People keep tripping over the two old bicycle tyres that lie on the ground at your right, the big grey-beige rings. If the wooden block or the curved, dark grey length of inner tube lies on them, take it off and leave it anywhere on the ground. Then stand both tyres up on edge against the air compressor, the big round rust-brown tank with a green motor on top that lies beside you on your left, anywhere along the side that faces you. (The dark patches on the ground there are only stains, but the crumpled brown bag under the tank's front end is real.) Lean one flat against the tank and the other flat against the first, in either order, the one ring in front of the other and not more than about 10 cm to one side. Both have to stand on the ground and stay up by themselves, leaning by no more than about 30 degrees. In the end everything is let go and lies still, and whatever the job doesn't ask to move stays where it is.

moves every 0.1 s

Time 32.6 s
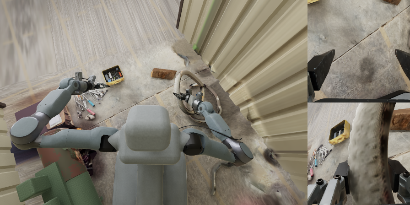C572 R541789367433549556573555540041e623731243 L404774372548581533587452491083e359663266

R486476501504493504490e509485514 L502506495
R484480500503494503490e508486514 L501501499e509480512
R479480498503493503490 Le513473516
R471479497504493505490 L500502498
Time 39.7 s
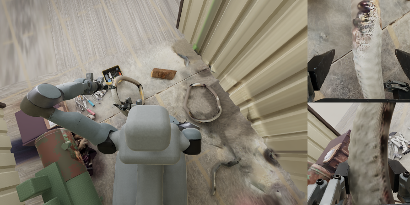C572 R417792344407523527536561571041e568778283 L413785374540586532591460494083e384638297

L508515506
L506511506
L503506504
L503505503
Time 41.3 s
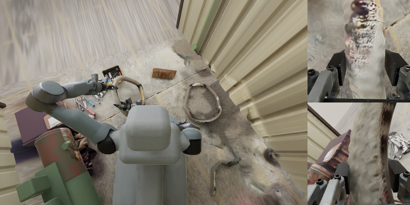C572 R417792344407523527536561571042e568778283 L418793377540586532591460494045e382645303

hold
hold
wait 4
R500500500500500500536
R500500500500500500536
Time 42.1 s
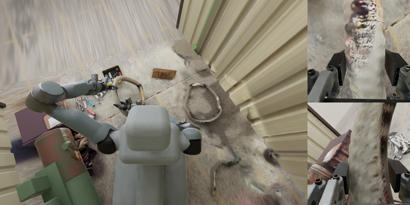C572 R417791344407523527536561571053e568778283 L416794377539586532592461494045e381645303

R500500500500500500532
R501507499499500499514 L506497501
R501507499 L505497501
R500506499 L503498501
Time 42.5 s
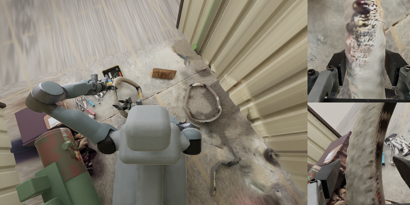C572 R417791345407522528536561571076e568778283 L416794377539586532592461494045e381645303

R500504498 L503498500
R500502498 L502499500
R511498495
R521494493
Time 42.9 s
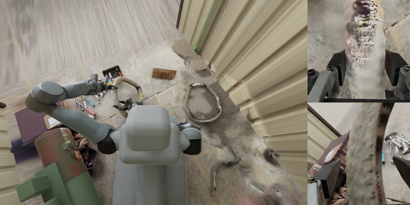C572 R419791343407523527536561571076e570777282 L417793377540586532592460494045e381645302

R528494493 L495494491499499501490
R527492494 L489489482499498502490
R527495496500501499500 L485487477499498502490
R528500500500503497500 L484489476499498502490
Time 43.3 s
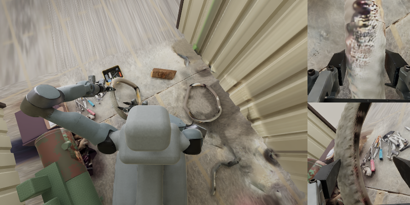C572 R428789340407523527536561571076e579775278 L414789372538587533592461495045e381641297

R529504503500504497500 L484491475499497502490
R526505502499503497500 L486492475499497502490e499489474
R527509506499504496500 L484494475499497503490e499491474
R527509507499505496500 L484496475500497502490
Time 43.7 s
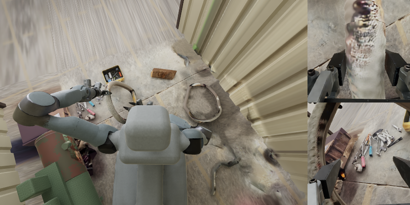C572 R441793341410529532544560567076e587771274 L406786362533588533594465500045e381636287

R527511507499505496500 L484498474500497502490
R526510507499505496500 L484498473499497502490
R527510508499506496500 L483497473499497503490
R526510507499505496500 L484497474499497502490
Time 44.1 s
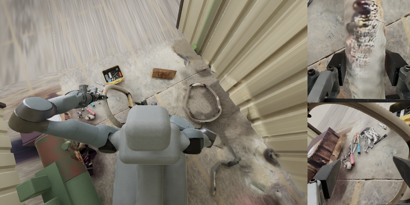C572 R451797343414535538552558563076e593769270 L399784352530589534594467504045e383632280

R526511507499505496500 L483498474499497502490
R527511508499505496500e511494486 L483498473499497502490
R527510507499505496500e510494486 L483498473499496503490e506492481
R527511508499505496500 L484498473499496503490e506493481
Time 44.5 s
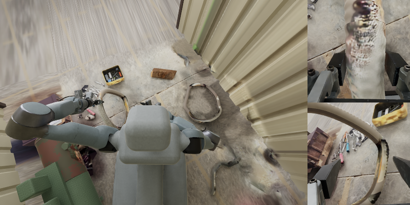C572 R461802346419541542559556558076e598766265 L393783342525590535595470508045e386628274

R527511508499505496500 L484497474499497502490
R527511508499505496500 L483497474499497502490
R527510507499505496500 L482498474499497503490
R527510508499506495500 L483498473499497503490
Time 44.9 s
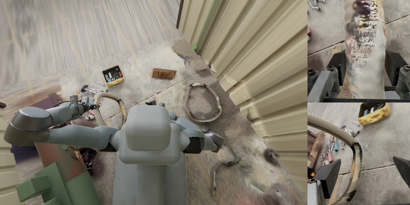C572 R472807348425547547566554552076e602762262 L386782332521591535596473512045e389625269

R527511508499505495500 L484498472499496502490
R526510507499505496500 L483498473499496502490
R528511508499505496500 L482498473499497503490
R527511507499505496500 L482498473499497503490e507496487
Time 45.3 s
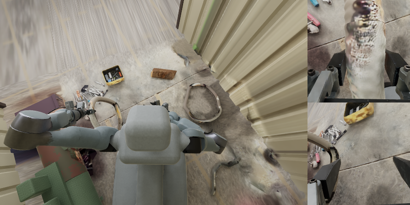C572 R480811350430552550572551547076e605760260 L380781324518592535596476515045e393623266

R528511508499505496500 L483498472499496502490e506496487
R527511507499505496500 L483498473499496502490
R528511508499505495500e504495491 L482498473499497503490
R528512508499505495500e504496491 L482499472499497503490
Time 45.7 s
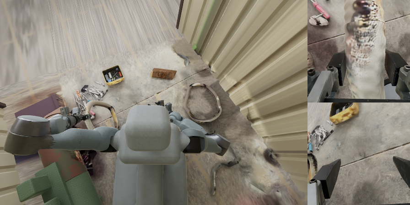C572 R491816352437556553578548541076e608757258 L373780314514592536596478519045e395621262

R528512508499506495500 L482499472499496502490
R529513508499506495500 L481498472498496503490
R528512507499505496500 L479498473499497503490
R529512508499505496500 L479498473499497503490e503499490
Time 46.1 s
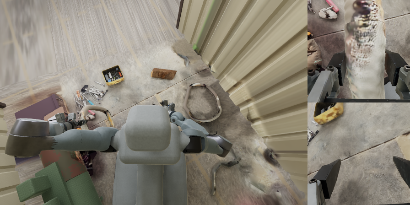C572 R502821355445562557584543534076e610754255 L366779303510593535595481523045e397620259

R529512508499505495500 L480499472499496503490
R528512508499505495500 L480498472499496503490
R528512507498505496500 L480498472499496503490
R529512507498505496500 L479498472498496504490
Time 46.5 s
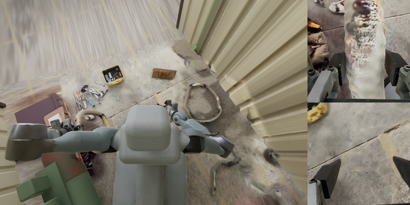C572 R513826357453566558588539527076e612752254 L360779293506593535595484528045e397620256

R529512508499505495495 L479498472498497504490
R529512508499506495495e500499495 L480498472499497503490
R528512508499506495500 L480498471499496503490
R528512507499505495500 L480499470499496503490
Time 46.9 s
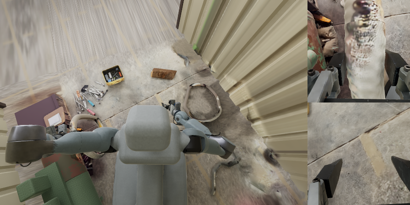C572 R523831360462570560592533519072e612751253 L353778283501594535594487532045e397621254

R527512507499505496500 L480499470498497503490
R529512507499505495500 L480498471498497503490
R530512508499505495500 L480498471499497503490e498503490
R529512507499505496500 L480499470499497503490e497504488
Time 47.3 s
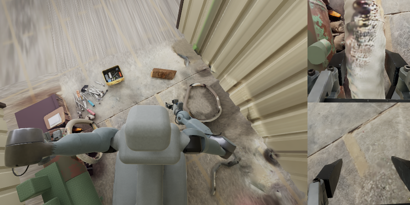C572 R533836362470573561595528513072e613751253 L346778273498594534593490535045e396622252

R529512507499505495500 L481501470499497502490
R529512507498505495500 L481502470
R528512508498505495500 L482503469
R530511510499505495500 L482504468
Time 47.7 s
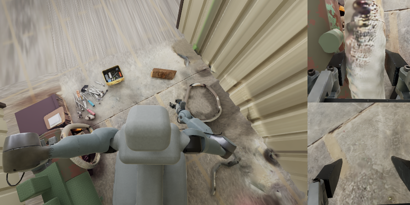C572 R544841364479577560597522506072e613751253 L340779263497594534593490536045e393624248

R529511509500505496500 L487502478
R528511508499505496500e496505497 L493500489
R529511508499506495500e495506498 L497499496
R528511508499506495500 L498499496
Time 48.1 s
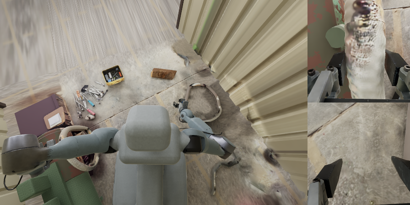C572 R554845366487579560598517499072e612752253 L338779260496594534593490537045e391625247

R528511508499505495500 L498499496
R528510509499505495500 L498499496
R528511509499505496500 L498499496
R527511508499505496500 L498499497
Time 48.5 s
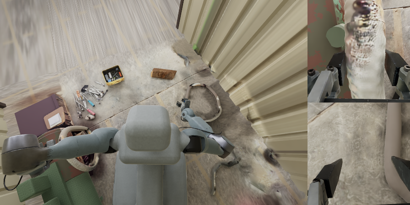C572 R565851368497581559599510491072e611753254 L338779260496594534593491537045e392625247

R526510508499505496500 L498499498
R522508507499504496500 L498499498
R518506506500503497500 L499500499
R511503505
